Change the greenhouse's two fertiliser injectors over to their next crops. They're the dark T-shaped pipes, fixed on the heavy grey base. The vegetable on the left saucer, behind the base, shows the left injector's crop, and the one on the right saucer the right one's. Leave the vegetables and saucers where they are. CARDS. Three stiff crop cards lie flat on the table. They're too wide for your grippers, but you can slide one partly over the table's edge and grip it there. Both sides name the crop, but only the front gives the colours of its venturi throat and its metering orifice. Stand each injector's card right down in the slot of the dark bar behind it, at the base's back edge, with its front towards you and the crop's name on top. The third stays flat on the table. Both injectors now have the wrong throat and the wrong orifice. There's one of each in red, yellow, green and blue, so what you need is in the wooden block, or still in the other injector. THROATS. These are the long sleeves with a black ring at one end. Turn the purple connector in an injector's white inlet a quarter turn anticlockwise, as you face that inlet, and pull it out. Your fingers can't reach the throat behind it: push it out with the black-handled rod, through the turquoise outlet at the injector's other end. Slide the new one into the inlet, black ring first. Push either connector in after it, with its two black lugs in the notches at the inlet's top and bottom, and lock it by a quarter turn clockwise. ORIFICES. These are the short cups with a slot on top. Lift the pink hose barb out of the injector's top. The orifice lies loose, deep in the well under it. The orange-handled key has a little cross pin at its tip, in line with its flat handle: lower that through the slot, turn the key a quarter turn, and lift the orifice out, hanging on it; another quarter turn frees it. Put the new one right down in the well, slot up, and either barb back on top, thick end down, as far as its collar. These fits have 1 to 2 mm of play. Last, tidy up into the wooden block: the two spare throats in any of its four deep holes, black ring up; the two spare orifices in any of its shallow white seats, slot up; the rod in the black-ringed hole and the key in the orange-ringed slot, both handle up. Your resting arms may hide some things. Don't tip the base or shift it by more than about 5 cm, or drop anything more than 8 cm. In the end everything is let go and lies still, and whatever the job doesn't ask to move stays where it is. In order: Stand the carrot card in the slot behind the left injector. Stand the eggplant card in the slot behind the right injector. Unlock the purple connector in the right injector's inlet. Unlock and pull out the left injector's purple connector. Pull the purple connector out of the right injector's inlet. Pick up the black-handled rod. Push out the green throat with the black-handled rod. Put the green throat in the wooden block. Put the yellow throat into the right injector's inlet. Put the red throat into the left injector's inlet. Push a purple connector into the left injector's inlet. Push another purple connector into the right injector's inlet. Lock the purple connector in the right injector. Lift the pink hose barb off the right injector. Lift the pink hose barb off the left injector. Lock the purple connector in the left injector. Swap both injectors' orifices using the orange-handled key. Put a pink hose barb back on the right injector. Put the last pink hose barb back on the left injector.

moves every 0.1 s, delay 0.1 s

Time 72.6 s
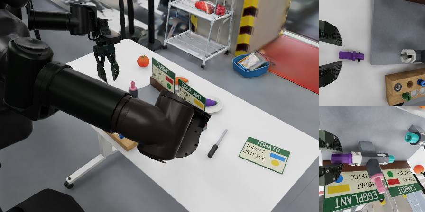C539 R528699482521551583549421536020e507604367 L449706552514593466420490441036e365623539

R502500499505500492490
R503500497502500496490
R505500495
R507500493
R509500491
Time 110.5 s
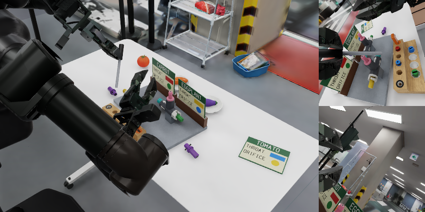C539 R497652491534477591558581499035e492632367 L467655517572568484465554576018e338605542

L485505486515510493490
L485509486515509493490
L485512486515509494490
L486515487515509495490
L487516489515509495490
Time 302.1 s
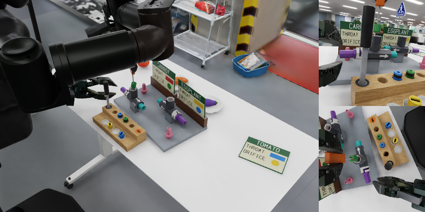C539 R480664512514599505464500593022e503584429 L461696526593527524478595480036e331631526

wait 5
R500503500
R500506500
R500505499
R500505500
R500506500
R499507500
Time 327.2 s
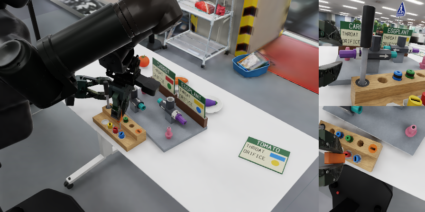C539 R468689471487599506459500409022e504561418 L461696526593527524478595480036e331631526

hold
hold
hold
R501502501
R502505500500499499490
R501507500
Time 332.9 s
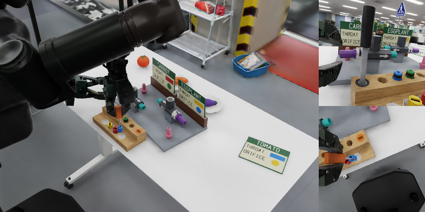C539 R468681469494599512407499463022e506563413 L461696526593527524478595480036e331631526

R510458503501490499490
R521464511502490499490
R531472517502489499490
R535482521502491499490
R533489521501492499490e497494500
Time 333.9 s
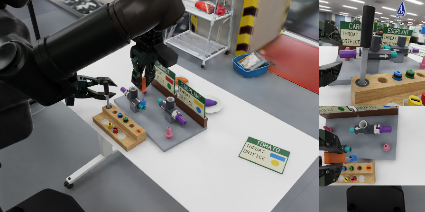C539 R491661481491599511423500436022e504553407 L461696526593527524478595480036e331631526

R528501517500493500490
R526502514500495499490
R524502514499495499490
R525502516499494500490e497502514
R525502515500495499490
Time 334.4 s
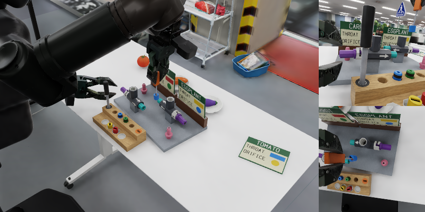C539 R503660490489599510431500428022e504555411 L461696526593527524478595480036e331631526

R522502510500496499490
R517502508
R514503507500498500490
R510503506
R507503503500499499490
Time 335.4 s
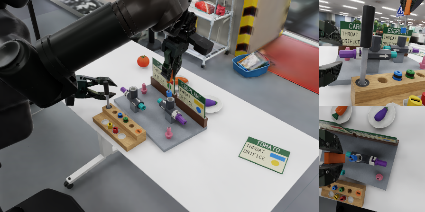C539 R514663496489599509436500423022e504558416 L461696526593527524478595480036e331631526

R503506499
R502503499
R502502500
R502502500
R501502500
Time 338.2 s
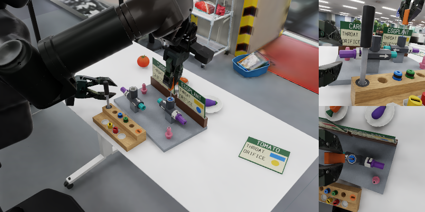C539 R515672495490599509437501422022e505564419 L461696526593527524478595480036e331631526

R500513500
R500511499
R500506499
R500502500
R500501500500496500490
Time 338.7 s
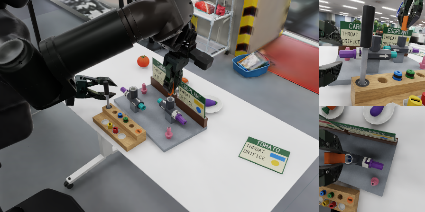C539 R515676495490599509437501422022e505566420 L461696526593527524478595480036e331631526

R499501500500492500490
R500501499500488500490
R500501499500485500490
R501501499500484500490
R501501499500483500490
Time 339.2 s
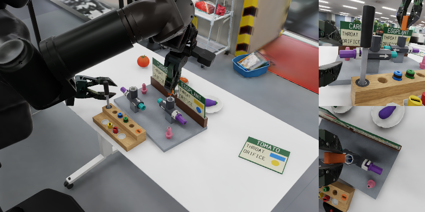C539 R515676496489599507455501411022e505567420 L461696526593527524478595480036e331631526

R501501499499483500490
R501501499499483500490
R501501499500483500490
R501501499500483500490
R501501499500483500490e497504509
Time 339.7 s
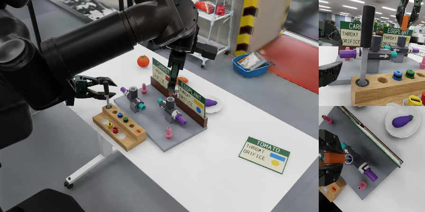C539 R515676495487599503486501401022e505570421 L461696526593527524478595480036e331631526

R500501499499483500490e497505510
R501501499499483500490
R500501500500483500490
R500501500500483500490
R500501500500483500490
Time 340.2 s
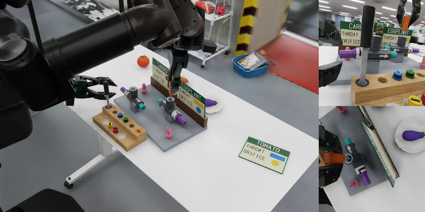C539 R515676495487599498519501402022e504573425 L461696526593527524478595480036e331631526

R500501501500484500490
R500501501500484500490
R500501501500488500490
R500500501500492500490
R499496501500496500490
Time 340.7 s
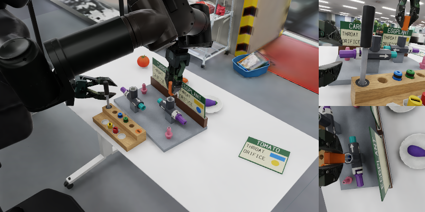C539 R515676495488599494545501410022e502578430 L461696526593527524478595480036e331631526

R499492501
R500488501
R500486501
R500483501
R500480501
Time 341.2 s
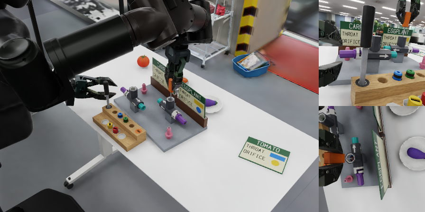C539 R515672495488599494547500412022e502577430 L461696526593527524478595480036e331631526

R500486501
R500494500
hold
hold
hold
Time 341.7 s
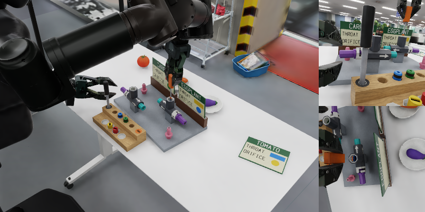C539 R515668495488599494547501412022e502574429 L461696526593527524478595480036e331631526

hold
R499492500500502500490
R498485499500504500490
R496486497500511500490
R495492495500516500490
R493495492500518500490
R493495493500519500490
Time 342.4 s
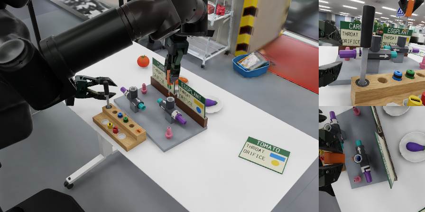C539 R513663494487599497529501404022e504567423 L461696526593527524478595480036e331631526

R493497492500518500490
R492500493500518500490
R492502493500519500490
R492502493500519500490
R493503492500518500490
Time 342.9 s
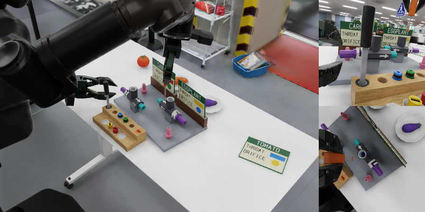C539 R509663491487599502490501400022e504558415 L461696526593527524478595480036e331631526

R493503493500518500490
R493504493500519501490
R493504494500519500490
R493505494500518500490e495490501
R491504495500517500490e495491502
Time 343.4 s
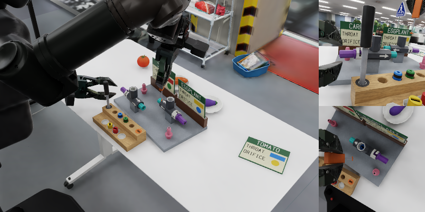C539 R506666488488599507459501409022e503554412 L461696526593527524478595480036e331631526

R493505493499518500490
R491505494500518500490
R492504495500518500490
R492504495500519501490
R492506495500519501490
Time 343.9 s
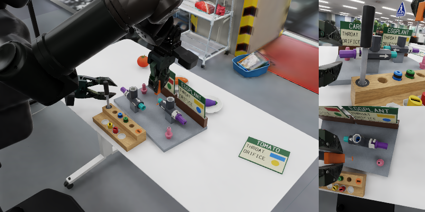C539 R503668485491599510430501429022e502552413 L461696526593527524478595480036e331631526

R491507494500518501490
R491507494500518500490
R491506494500519500490e500501502
R490507494500518501490
R492507494499518501490
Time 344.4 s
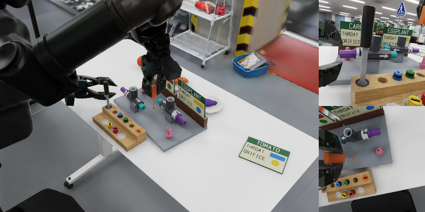C539 R499671483495599514409501458022e503553413 L461696526593527524478595480036e331631526

R492507494499519501490
R493506495500519500490
R493507494500519500490
R492507493500519501490
R492508492500518501490
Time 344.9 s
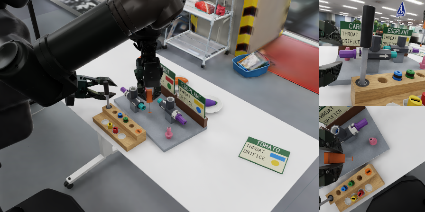C539 R495674480500599515400501495022e504555412 L461696526593527524478595480036e331631526

R493508492500519501490
R492508492499519501490
R492508492499519500490
R492508492500519500490
R492508491500519501490
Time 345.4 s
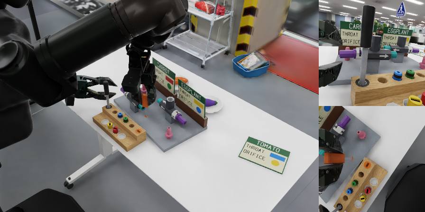C539 R491678477506599514405501531022e506558409 L461696526593527524478595480036e331631526

R492508491500519501490
R492508491499518501490
R491508491499518501490
R492508492500519501490
R491509491500518501490
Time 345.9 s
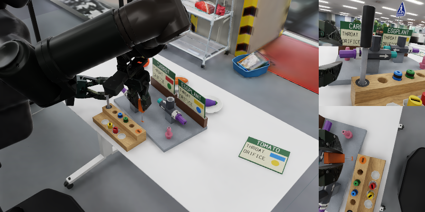C539 R488681474509599512421500562022e508561406 L461696526593527524478595480036e331631526

R492508492499516501490
R494505494499508501490
R497505498
R499507499500502500490
R499508499
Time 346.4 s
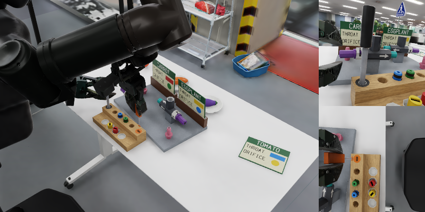C539 R486683472510599510431500573022e509564405 L461696526593527524478595480036e331631526

R498508498
R499509498500501500490
R500506499
R499503498
hold
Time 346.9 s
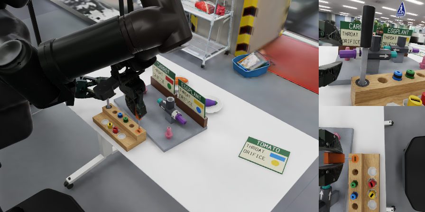C539 R486686471511599510433500574022e509566406 L461696526593527524478595480036e331631526

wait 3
R499504500
R499508500499500501490
R499509499
R500508499
R500508499
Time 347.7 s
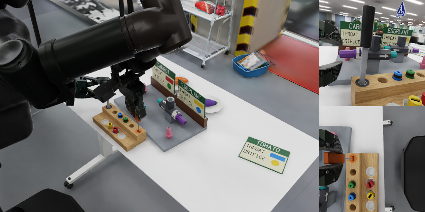C539 R485689471510599509433499574022e509567407 L461696526593527524478595480036e331631526

R501509500
R501511500
R501513500
R500512500
R500507500
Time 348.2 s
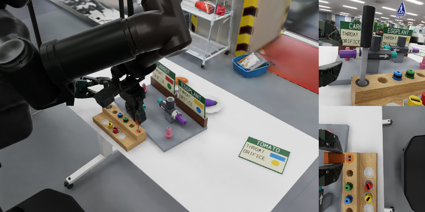C539 R485694471510599510433499574022e510570409 L461696526593527524478595480036e331631526

R501506500
R501507500
R501508499
R501508500
R501507500
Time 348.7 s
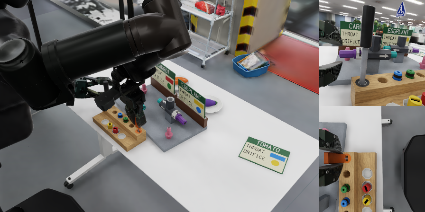C539 R485698471510599509433499574022e510572411 L461696526593527524478595480036e331631526

R500504500
hold
hold
hold
R501500500499500500518 L500495500504502502496
R501500500499500500518 L500491499507504504500
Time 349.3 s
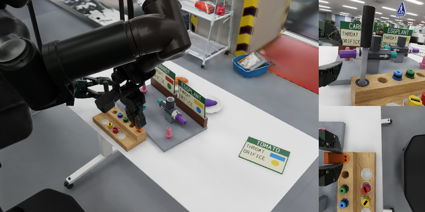C539 R485699471510599509433500574022e510573411 L461696525593527524477595481035e331631526

R500500500500500500515 L500485500510506506500
R500500500500500500507 L500481500512508508500
R499490499 L501479502514509509500
R498479498 L502479504514509509500
R498468500 L505481505514509508500
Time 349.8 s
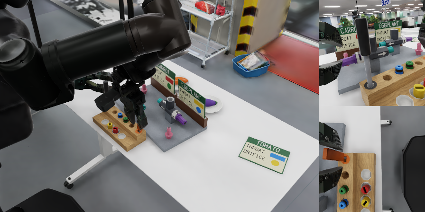C539 R485697470510599508433500574038e509572411 L460689525591537518462592505032e330624531

R498464499 L507482506514510508500
R499476501 L505489505508506505500
R512483500505496496493 L507489509509505505500
R523483497509493494493 L510491509512508509500
R530488495511492493495 L514490513514510509500
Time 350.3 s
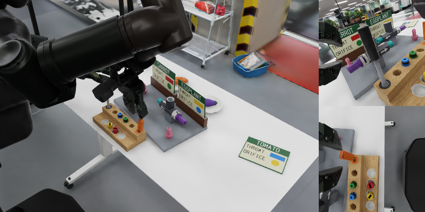C539 R487684470513598514429499571036e509565403 L463683527587547513451583529032e331617535

R532495495512491492500 L515491515515509508500
R529506494511491491500 L515496514515509508500
R526514494511491492500 L516500510514510508500
R522522494511490492500 L516503511515509509500
R522527493511491492500 L516505509515509509500
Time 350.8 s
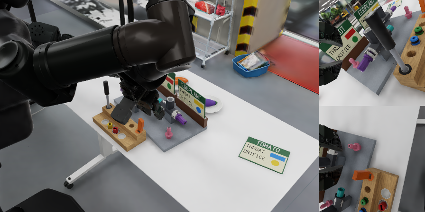C539 R502685469523589539417497556033e511567387 L469683533580559512446562557032e337614539

R519530492510492493500 L515508506514510509500
R519530492510492493500 L514511507514510509500
R514525493507494495500 L514512507514509509500
R511520492504496497500 L514513506514509509500
R505509497503498498500 L514513505514510509500
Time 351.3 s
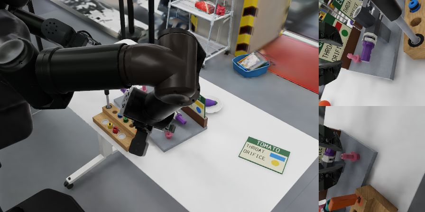C539 R511697468526578558409499542033e512578380 L476689536571569515450534579032e349615542

R503505496 L513512505512509508500
L509508504508505505500e517504499
L507507503507504504500e514504498
L506507502507504505500
L507506502506504504500
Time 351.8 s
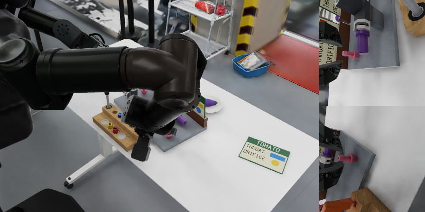C539 R512699467526576559409499541033e512580380 L480695538564574520457514589032e360616542

L507504502505504503500
L504504501504503503500
L504504501504503503500
L504505501505503503500
L504504501504503503500
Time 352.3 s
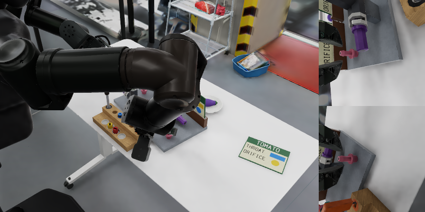C539 R512699467527576559409500541033e512580380 L483697539561576523462503592032e366616542

L502502500502502502500
hold
hold
hold
R501505504 L505506501500501500500
R503509508500499500500 L508511503499502500500
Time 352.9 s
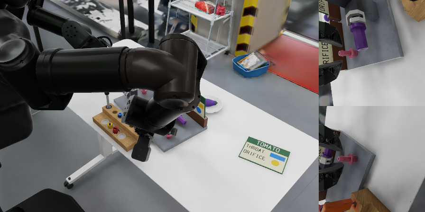C539 R513699467527576559409500542033e512581380 L484698539560576523464500593032e368615542

R501507507 L505508502
R501506506 L504507503
R501506506 L506508501
R501506507 L505508501
R501505506 L504507500
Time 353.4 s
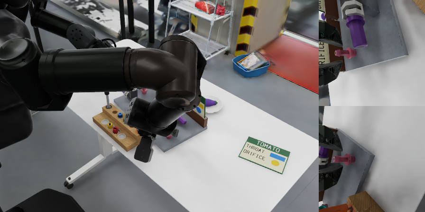C539 R514703470526576559409500541033e513584384 L487703541560577522465501594032e372617541

R500505506 L504506501
R501505506 L504506500
R501505506 L504507501
R500503504 L504506500
R499501503500500501468 L502503500500500500467
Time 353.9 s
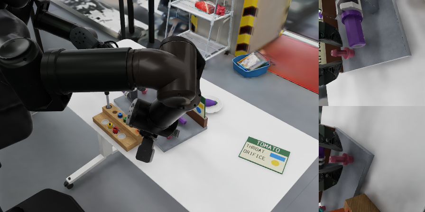C539 R515706472526576559409500541033e513585387 L489705541560577522465501594032e374618540

R499500502500500501468 L501501499500500500467
R500499502500500500478 L500501499500500500478
R500500501500500500486 L500501499500500500485
R500500502500500500486 L500501499500500500485
R500500501500500500486 L499501499500500500485
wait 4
R500490500 L500491500
R500481500 L500481500
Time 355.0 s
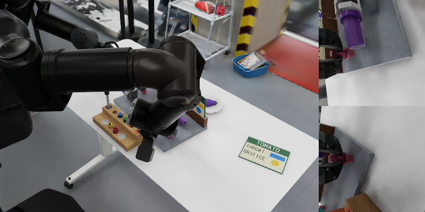C539 R514706472526577559409499541015e513585387 L489705541560577522466500594016e374618540

R502472504 L500471497
R502470507 L500467492
R503461513 L497463481
R503455517 L494459475
R504449523 L494456470
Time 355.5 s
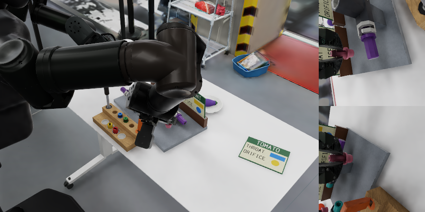C539 R514691475525577558409499541015e512575383 L487692534559577522465500594016e372614542

R503448525 L493456469500499498490
R504455532 L493456468
R504463539 L493458467
R503482533 L496473474
R501497523 L498488482
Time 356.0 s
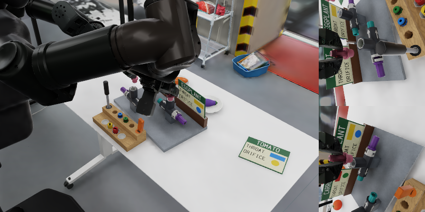C539 R516671490526577559409499541015e510564387 L482673518560577523464500593016e370610544

R499507513 L498497486501500500490
R499506511 L498499488
R500503508 L499499491
R500504505e499499509 L500502496
R500505503 L501504498
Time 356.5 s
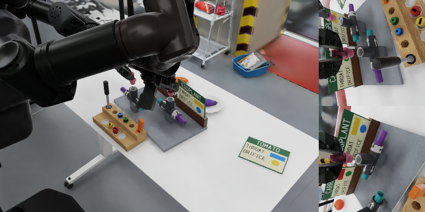C539 R516672496526576559409499541015e510564394 L480672513560577524464499593016e371611543

R500508501 L501506498
R500508501 L501506499
R500508501 L501506499
R500505501 L501504500
R500502501 Le499505498
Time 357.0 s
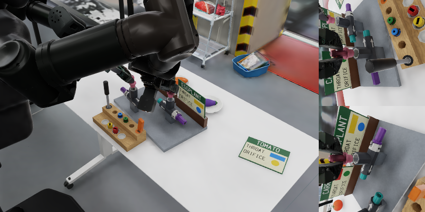C539 R516676497526577559409499541015e510565397 L480675512560577524464499593016e371613543

hold
L502498500
L502497501
L502497501
L502497501
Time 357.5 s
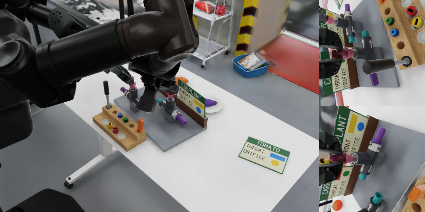C539 R516676497526577559409499541015e510565397 L480676512560577523464500593016e371614542

hold
hold
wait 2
R500503499499500500490 L499503501502500501490
R500506498 L499505501503499501490
R499507498 L499507499
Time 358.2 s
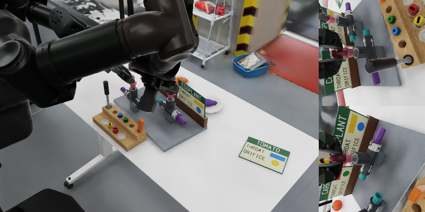C539 R516676497526577559409499541015e510566398 L481675512560576525464498593016e371614542

R500508498 L499508498
R500508499 L499509499
R500508499 L499509499
R500508499 L499509499
R500507499 L499510499
